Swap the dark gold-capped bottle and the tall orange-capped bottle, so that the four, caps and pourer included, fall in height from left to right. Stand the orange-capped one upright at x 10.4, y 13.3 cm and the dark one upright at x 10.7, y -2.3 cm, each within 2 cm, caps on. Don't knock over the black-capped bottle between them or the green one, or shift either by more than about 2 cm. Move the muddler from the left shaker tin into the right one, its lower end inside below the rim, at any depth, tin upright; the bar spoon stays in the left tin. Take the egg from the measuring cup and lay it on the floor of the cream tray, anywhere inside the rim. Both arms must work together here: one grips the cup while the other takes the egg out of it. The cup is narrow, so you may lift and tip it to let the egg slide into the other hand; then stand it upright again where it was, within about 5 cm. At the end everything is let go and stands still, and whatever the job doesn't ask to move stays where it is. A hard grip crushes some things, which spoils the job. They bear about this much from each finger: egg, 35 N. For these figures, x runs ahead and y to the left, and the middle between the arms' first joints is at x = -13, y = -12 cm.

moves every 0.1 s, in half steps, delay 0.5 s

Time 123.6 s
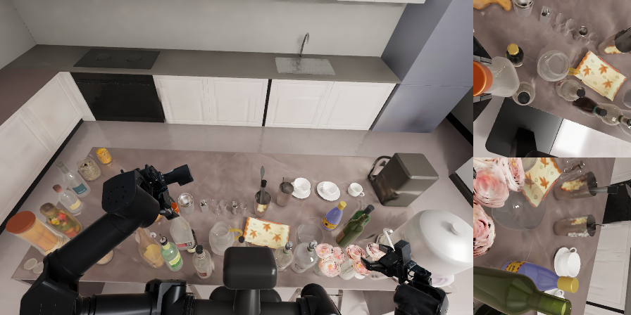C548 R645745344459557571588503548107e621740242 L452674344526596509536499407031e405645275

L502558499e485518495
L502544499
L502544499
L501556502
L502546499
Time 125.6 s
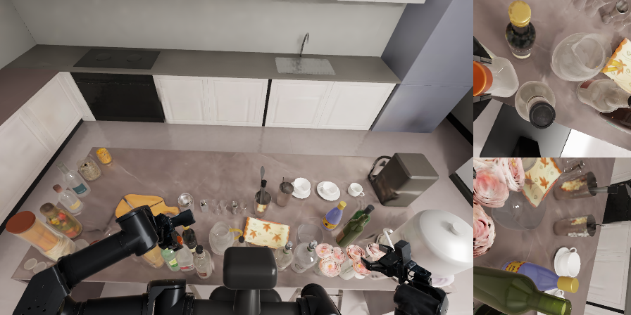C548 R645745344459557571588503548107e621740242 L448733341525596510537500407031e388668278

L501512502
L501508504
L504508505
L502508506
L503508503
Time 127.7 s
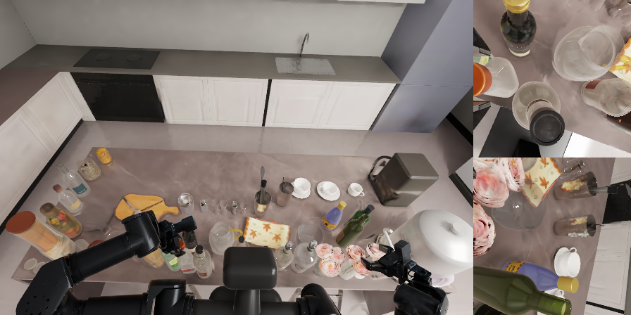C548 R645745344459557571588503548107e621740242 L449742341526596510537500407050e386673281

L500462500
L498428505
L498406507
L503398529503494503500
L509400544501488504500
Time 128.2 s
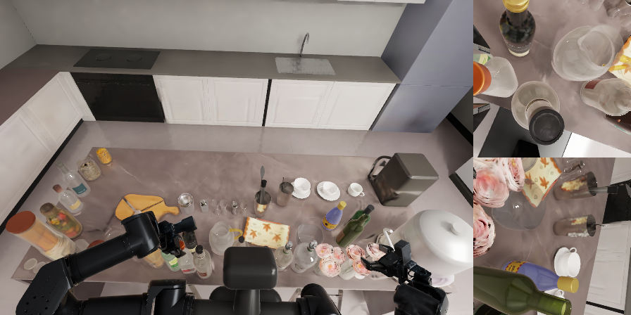C548 R645745344459557571588503548107e621740242 L449742340526596510536500407051e386672280

L511436560500486504500
L512472570500486504500
L510490565497486503500
L500518556499490503500
L492544550
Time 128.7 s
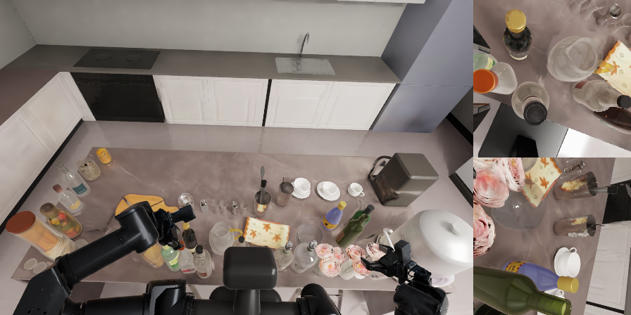C548 R645745344459557571588503548107e621740242 L450722343526596510539499408051e392661277

L488556541
L491536525
L494536513
L494540513500498500500
L494542507
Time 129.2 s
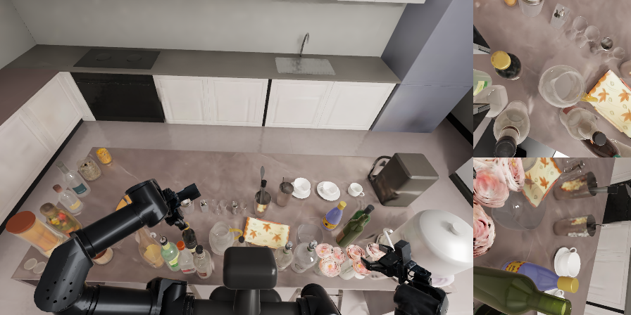C548 R645745344459557571588503548107e621740242 L451719360522597513548501412051e404647287

L498534505
L498528505
L497520503
L498516501
L498516501
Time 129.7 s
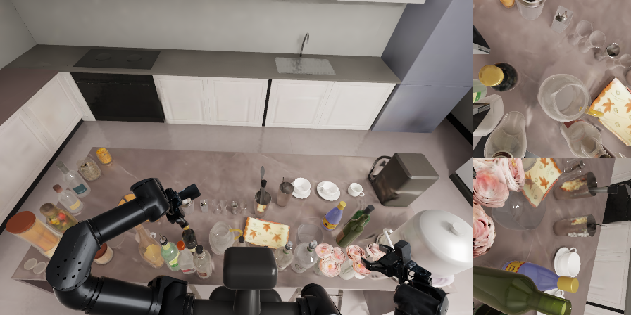C548 R645745344459557571588503548107e621740242 L449729365521597513549501413051e403649294

L499516498
L499516498
L499516498
L499514498
L499508498
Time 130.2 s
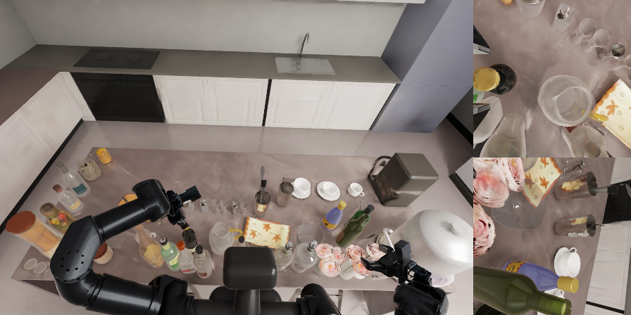C548 R645745344459557571588503548107e621740242 L449734366521597512549500413051e402650296

hold
hold
hold
hold
hold
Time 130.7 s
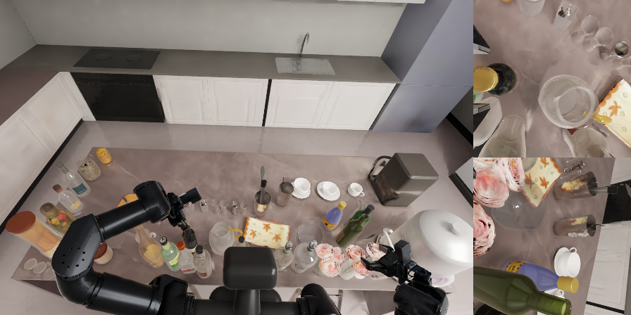C548 R645745344459557571588503548107e621740242 L449737366521597512549500413051e401651298

hold
L500514500
L498530501
L499538496
L498534494
L499528496
L499524498
L499516498
L499514498
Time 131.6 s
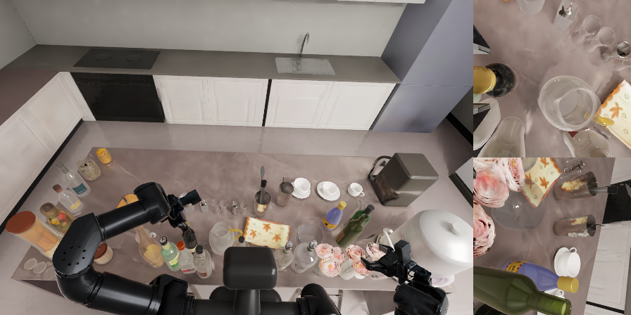C548 R645745344459557571588503548107e621740242 L449742366521597513549501413051e400653299

L497514499
L497516499
L499516498
L499514498
L499508498498500501460
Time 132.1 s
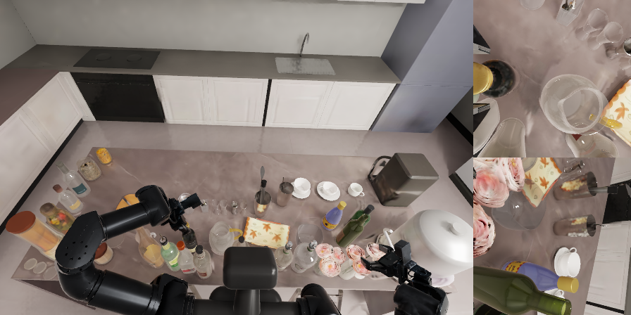C548 R645745344459557571588503548107e621740242 L449746366522597512549500413051e399655301

L499504498498500501460
L498500501500500500460
L498500501500500500471
L500500500500500500471
L500500500501500502471
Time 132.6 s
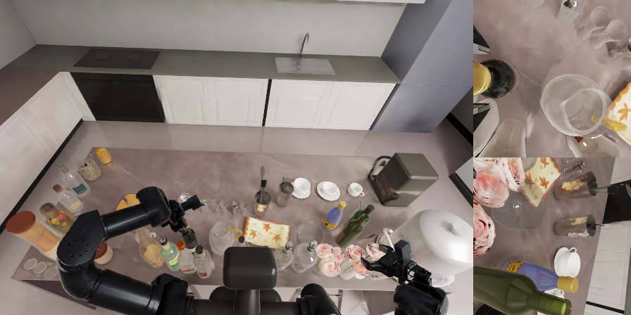C548 R645745344459557571588503548107e621740242 L449750366522597512549500413040e399656302

hold
hold
hold
hold
L500484500
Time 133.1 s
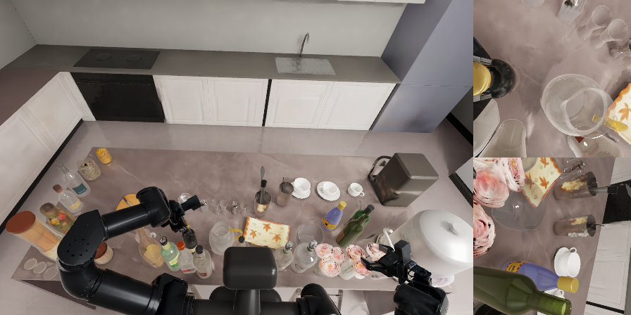C548 R645745344459557571588503548107e621740242 L449750366521597512549500413030e399656302

L500468500
L502432506
L502404510
L502386512
L502380512
L502376512
L501376513506500500490
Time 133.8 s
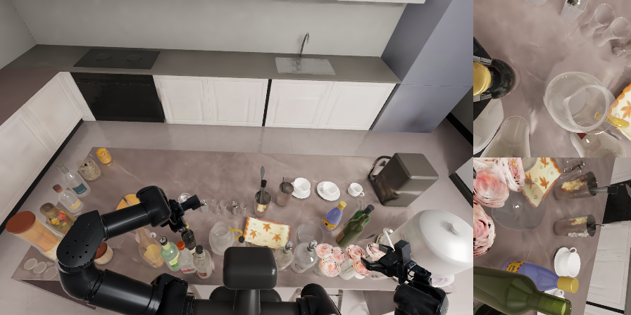C548 R645745344459557571588503548107e621740242 L448746364521597510549499413030e400654300

L502378510e522476474
L504380509
L523382508506506498490
L537386507504512500490
L553420505504518500490
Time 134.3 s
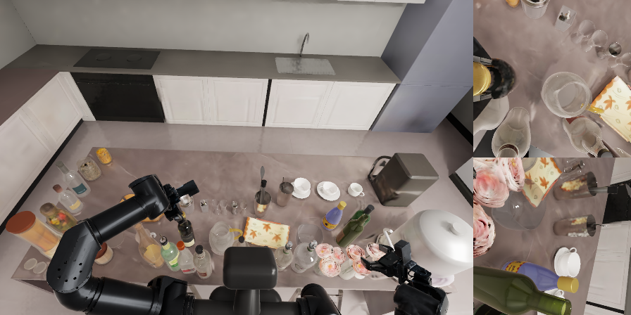C548 R645745344459557571588503548107e621740242 L448720364521597509549498413030e405646292

L566452504504522500490
L569470501502524499490
L571482494502526499490
L573490489502528499490
L567496485502526499490
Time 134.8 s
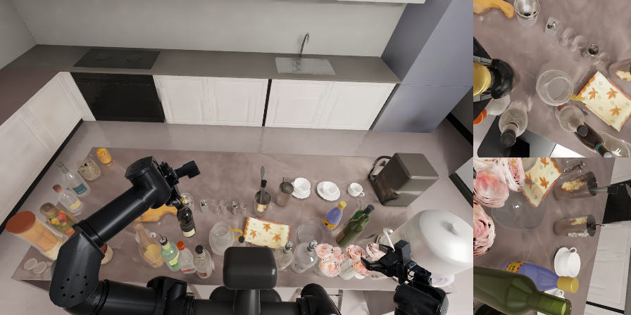C548 R645745344459557571588503548107e621740242 L455691365522597509542499409030e414638288

L560496472502526499490
L558496460502528499490
L550494459500526500490
L541496452502524499490e491504493
L536500443502526499490e482508488
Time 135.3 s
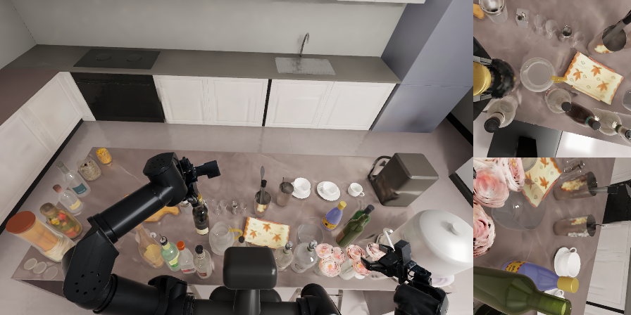C548 R645745344459557571588503548107e621740242 L472688363523597505521500402030e420635291

L535500437501526497490
L532520445501522497490
L525538454504520499490
L520548458502518499490
L514556471500510500490
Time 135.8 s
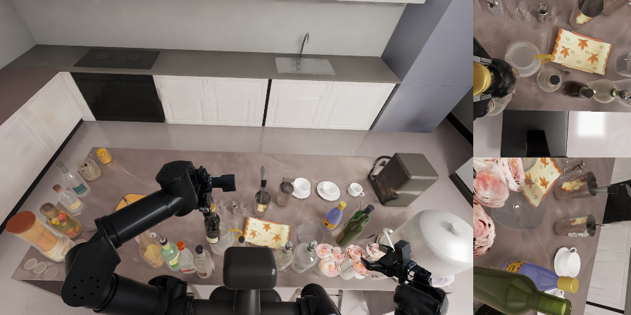C548 R645745344459557571588503548107e621740242 L483689352523597499498499400030e420635290

L508564486500504500490
L503568492499504498490
L502540495
L501542497
L503558501
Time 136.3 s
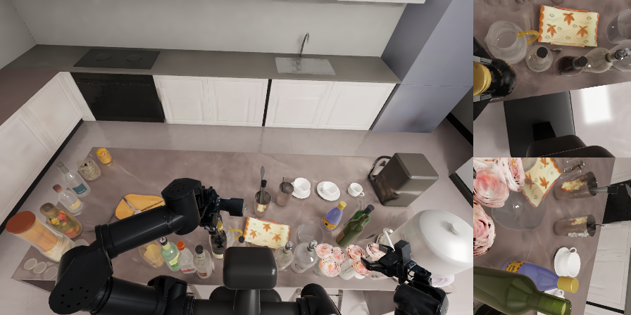C548 R645745344459557571588503548107e621740242 L489698341523597496484500401030e417636289

L501572497
L500542496
L501540497
L503556501
L500564500
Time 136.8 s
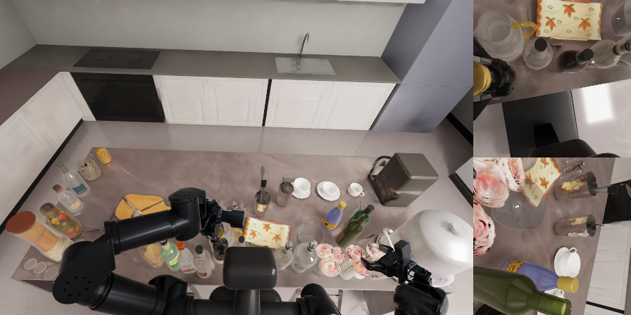C548 R645745344459557571588503548107e621740242 L490712340523597496482501402030e416638293

L500566496
L501564497
L500558496
L501548497
L502540499
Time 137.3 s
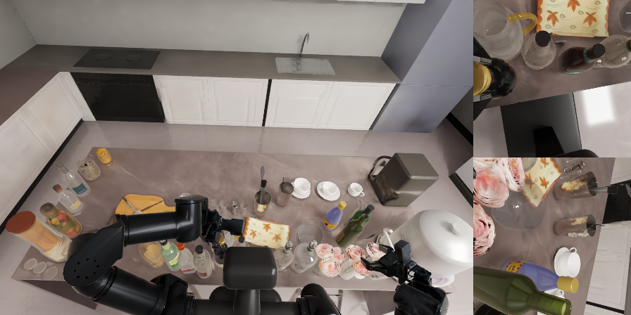C548 R645745344459557571588503548107e621740242 L490727340524597497481501402030e416639299

L502532499
L502524499
L502518499
L503514501
L501514502
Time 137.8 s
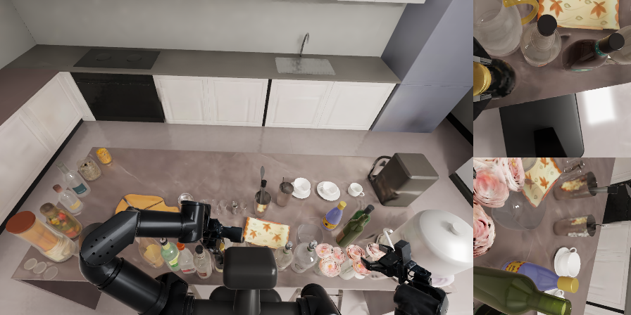C548 R645745344459557571588503548107e621740242 L490742339524597496481500402030e418641308

L501512502
L502512499
L503512501
L503510501
L503504501
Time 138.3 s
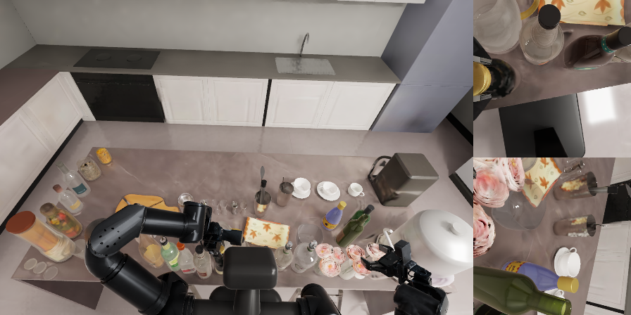C548 R645745344459557571588503548107e621740242 L489747339524597495481500402030e419643312

hold
hold
hold
L500500500500500500523
L500500500500500500523
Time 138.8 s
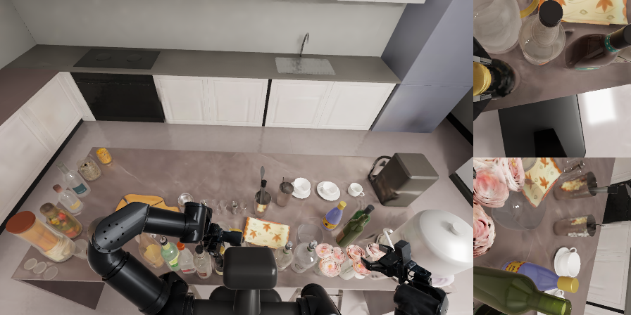C548 R645745344459557571588503548107e621740242 L490750339524597496481500402030e419643314

L500500500500500500520
L500500500500500500506
hold
hold
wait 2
L500480500
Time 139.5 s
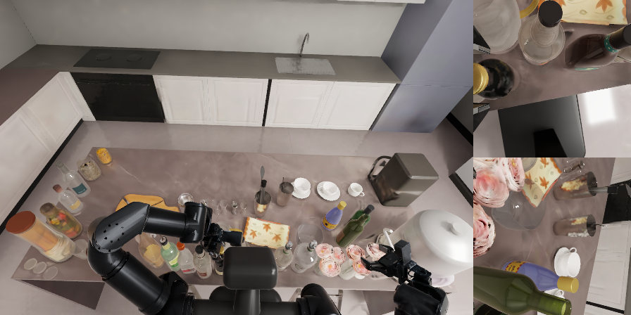C548 R645745344459557571588503548107e621740242 L490750339524597496481500402051e419643314

L500460500
L500422506
L499398509
L472400528505496490507
L443414541502496484507
L435450543500494483513
L441476540500492483509
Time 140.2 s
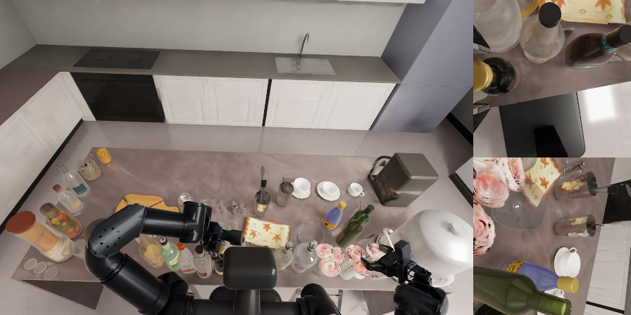C548 R645745344459557571588503548107e621740242 L489745338523597494481498402052e417643310

L440488534496494484506
L460490524498496490500
L463492525498496490509
L448490531498496488508
L439490537496494484506
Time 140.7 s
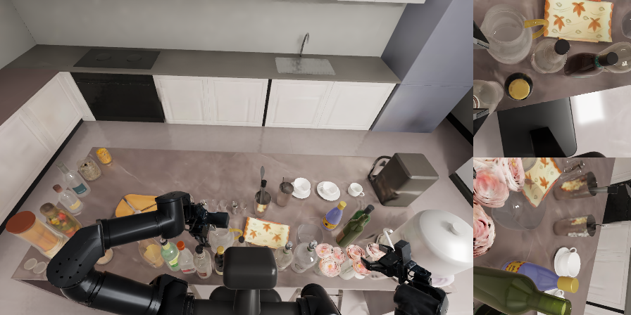C548 R645745344459557571588503548107e621740242 L477726347533594495483500401065e401652297

L462492523498496488500
L462494523500494489508
L445492530499494487508
L438492535498492484505
L460494524500494489500
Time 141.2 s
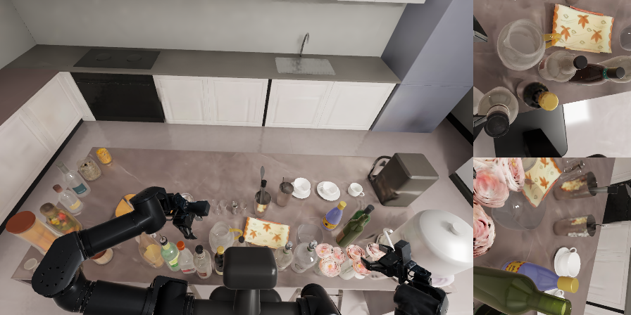C548 R645745344459557571588503548107e621740242 L463723354541591494486499401074e390667293

L459498522501494491507
L444500526500492489507
L437502531500488485505e484602504
L461498522500492489500
L462504519499490487505e498580507
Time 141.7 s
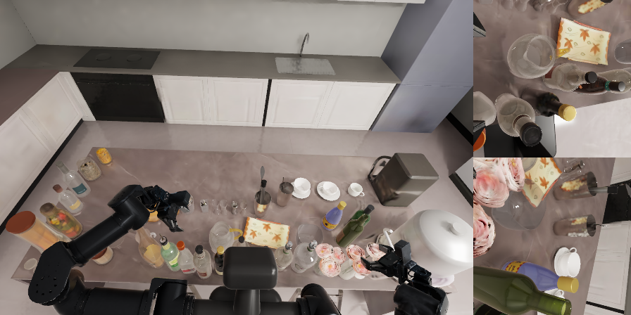C548 R645745344459557571588503548107e621740242 L451722361550587495491500400081e384683291

L444510522502488489505
L444510528504486483500
L460504518503490490500e502524489
L456512513502488493500e499514481
L441520514502482493500
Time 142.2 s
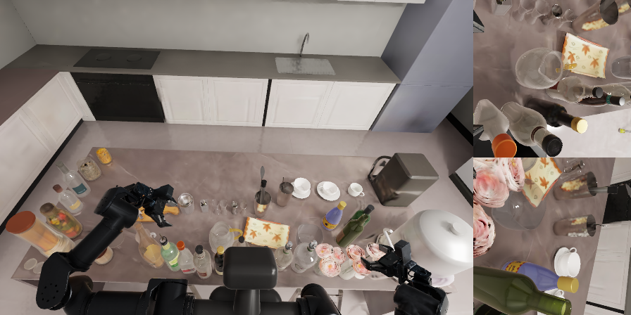C548 R645745344459557571588503548107e621740242 L439723366555583498497500400088e381698291

L436528517502478489500
L457516510503486492500
L458520508503484492500e501512476
L445528508504480494500e500514468
L434538507502476493500
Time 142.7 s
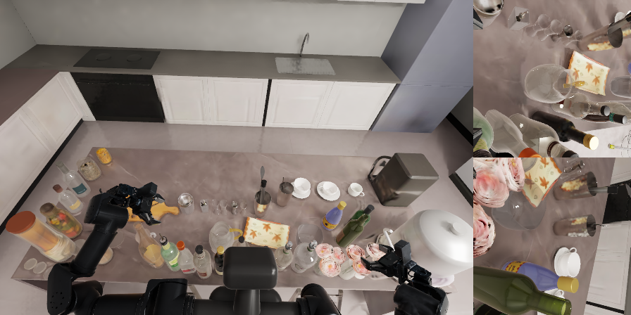C548 R645745344459557571588503548107e621740242 L424727372562578508510502401092e382713289

L457526504502482493500
L458526502503484492500
L445532502506480493500e505516468
L438540501505476492500e505514464
L455528496500484496500
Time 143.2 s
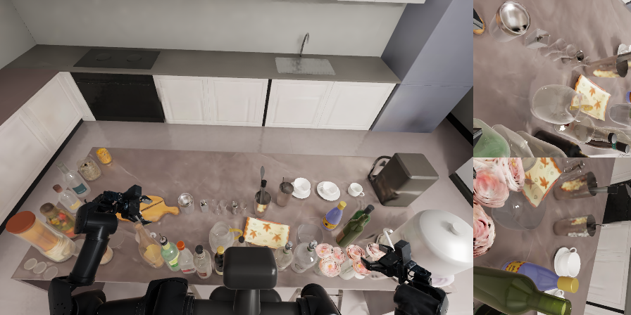C548 R645745344459557571588503548107e621740242 L412732375564575520524505403092e383720285

L458532493499484492500
L450538492503480490500
L443548486505478490500
L461532489502486493500e505506474
L467532483501488491500e504502471
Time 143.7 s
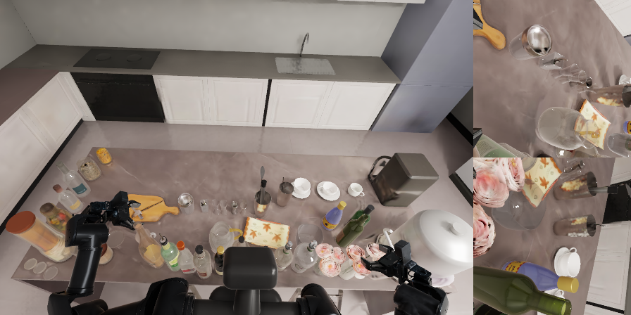C548 R645745344459557571588503548107e621740242 L399741375563570533541506409092e385727278

L461542470501488491500
L456556464501484487500
L471536475501490491500
L478540481500492494500
L477552479502492493500e509510479
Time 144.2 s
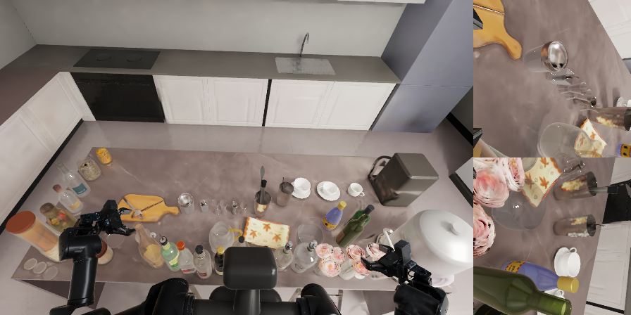C548 R645745344459557571588503548107e621740242 L389749373563565544553505416092e388732272

L475570473501490491500e512512476
L483550479498494494500
L496544491499496496500
L502544499
L501548497
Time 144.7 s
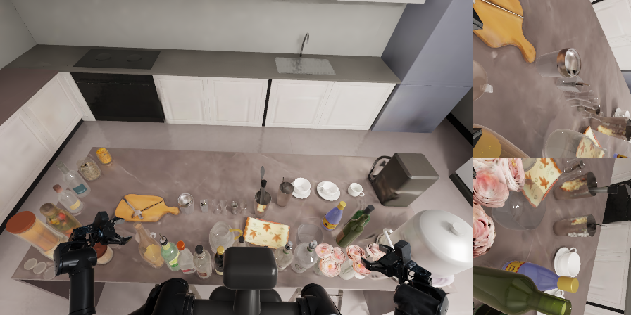C548 R645745344459557571588503548107e621740242 L382759368563560550560503420092e391736267

L500538500
L500530500
L500522500
L500516500
L501516502
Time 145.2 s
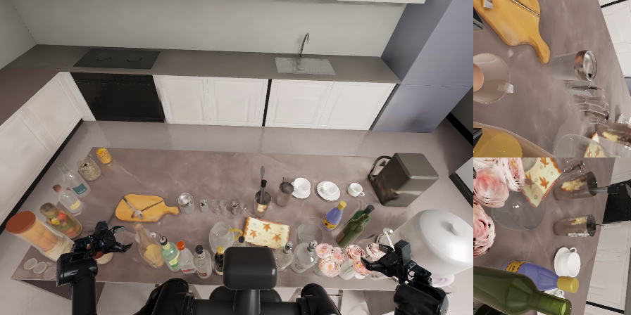C548 R645745344459557571588503548107e621740242 L379773365563558552563501422092e393739265

L503516501
L503516501
L500516500
L500514500
L500508500
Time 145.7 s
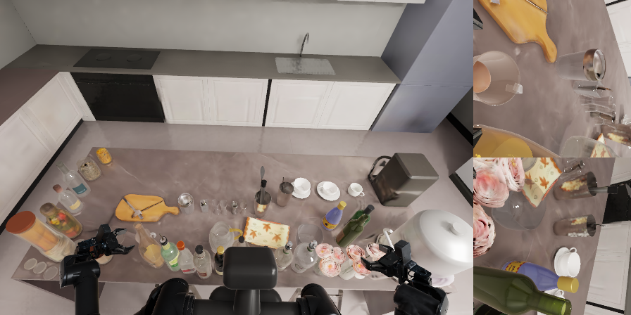C548 R645745344459557571588503548107e621740242 L379778365563558552563501422092e394741266

hold
hold
hold
hold
hold
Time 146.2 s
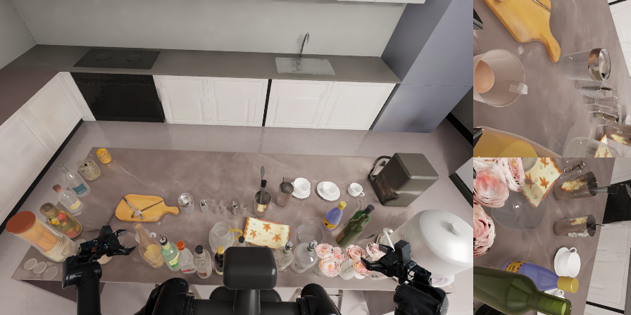C548 R645745344459557571588503548107e622740242 L380781365563558552563501422092e394742266

hold
R488486509500498500495
R479472519500498500495
R461446537501494497486
R446428549501492497488
R439416558502490495481
R437412559502490495487
R437410559502490495480
R435410560504490494486
R437412559505490496481
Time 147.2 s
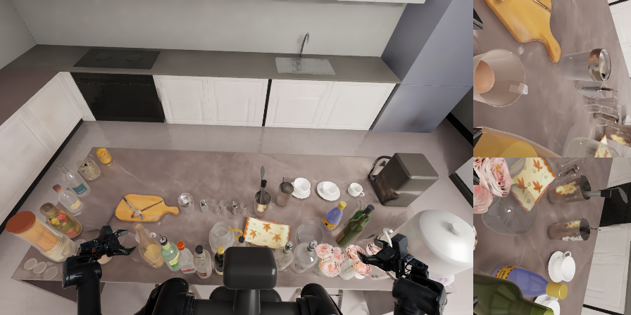C548 R638737350457558569586504550093e627737249 L380782365563557552563501423092e394742266

R436412557503492497487
R452426547503494497486
R463436536503494497492e520432540
R482466520e511456513
R500488506
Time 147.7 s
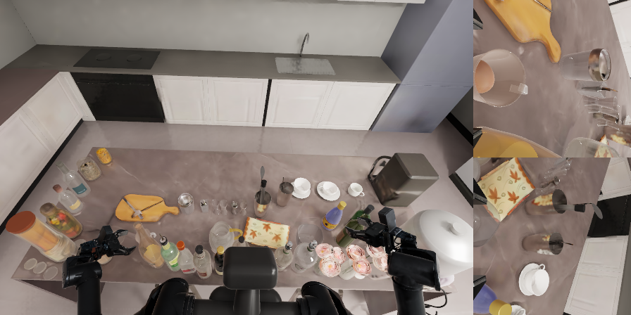C548 R622717364453559566582502557066e638727267 L380782365563557552563501423092e394742266

hold
hold
hold
R501500504e502494499
R498498511499498496500e504478500
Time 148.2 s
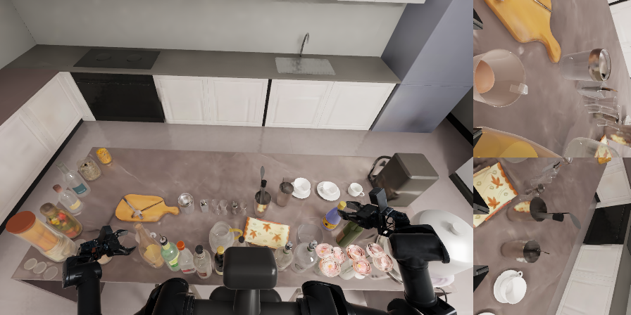C548 R614706371452559565580501559052e644715279 L380782365563557552563501423092e394742266

R495500526493494494500e507456508
R487502539491490493500e508434516
R478510554486488492500e506420528
R467518571486486491500e500410545
R452528585484484493500e491408566
R434542595483484496500e481412585
R416558604484484498500e469424602
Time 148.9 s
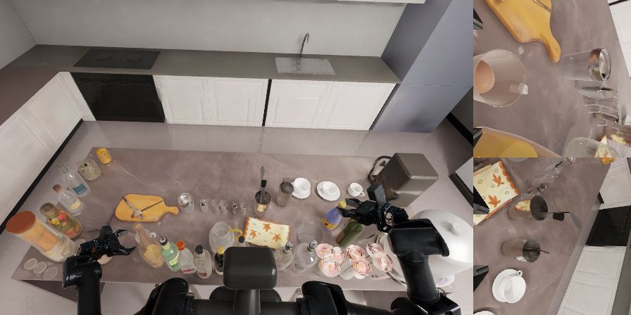C548 R612705376451562561578500563052e644707281 L380782365563557552563501423092e394742266

R398574606484482502500e456442618
R382592606484482504500e446466626
R373604599486484508500e436488628
R365612583487486510500e431508619
R370612568487490511500e430524607
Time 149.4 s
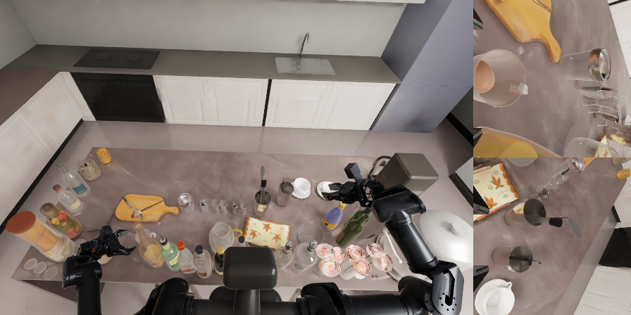C548 R598710399446569548569503573052e641688297 L380782365563557552563501423092e394742266

R378606552490492513500e434534590
R397592538492494512500e441538570
R421572524492496507500e455532550
R453546512495498504500e473522530
R478518504e489510511
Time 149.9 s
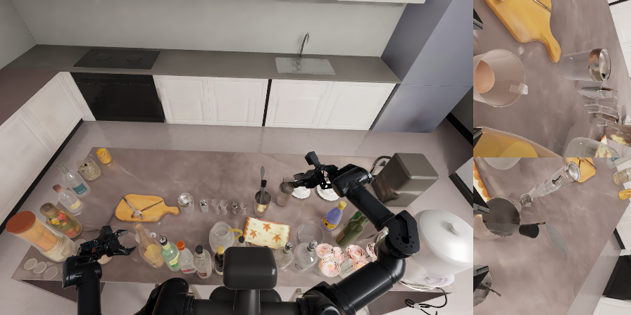C548 R566732423434567534558516580052e627683324 L380782365563557552563501423092e394742266

R496504501
hold
hold
hold
R493504505
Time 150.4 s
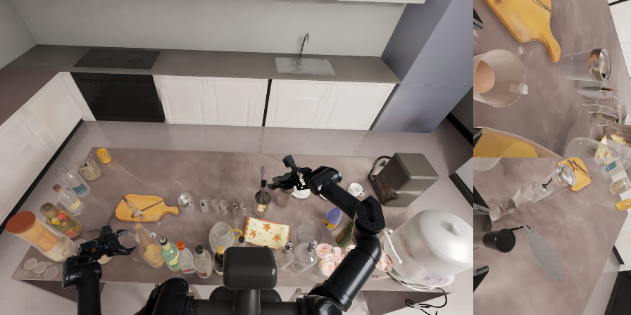C548 R550746428429564529554523581052e617689337 L380782365563557552563501423092e394742266

R486510508
R483516505
R488512502
R491510504498502501500
R489508504
R488510502
R489510504
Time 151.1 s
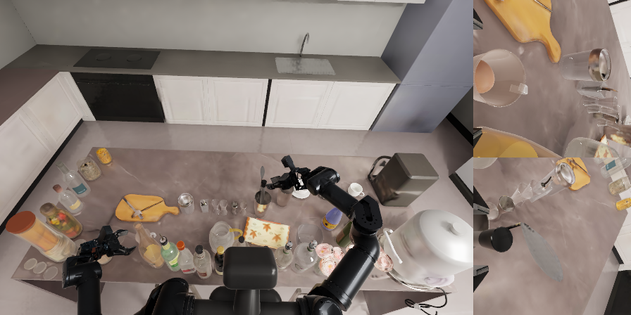C548 R548748429429564529554523581052e616690338 L380782365563557552563501423092e394742266

R491510504
R491508504
R493508503
R492506501
R492506501
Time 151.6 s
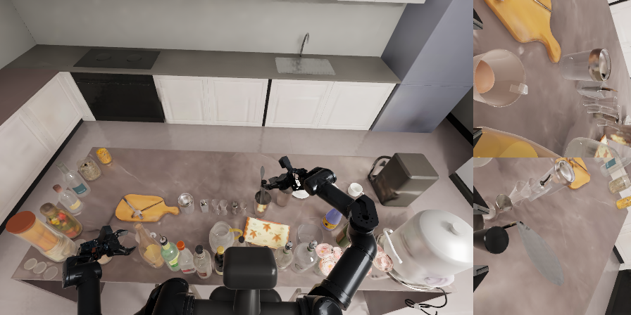C548 R545750430429564529555524580052e614691340 L380782365563557552563501423092e394742266

R493504503498500501500
R496504501
R496504500
R496506500
R494506502
